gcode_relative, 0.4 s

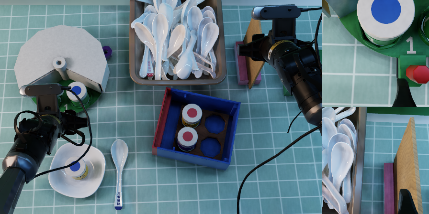R 493 -188 205, 64 2 -77, 4 -100 0, 33. L 364 269 76, 44 3 -90, 6 -100 0, 37. Camera 53 40 1034, 33 0 -94, -1 -100 0

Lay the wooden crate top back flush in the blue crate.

T1 G91 G1 X21.8 Y2.1 Z-28.6 A0.2 B0.0 C-0.3 S32.6
T2 G91 G1 X0.0 Y0.0 Z0.0 A0.0 B0.0 C0.0 S37.5
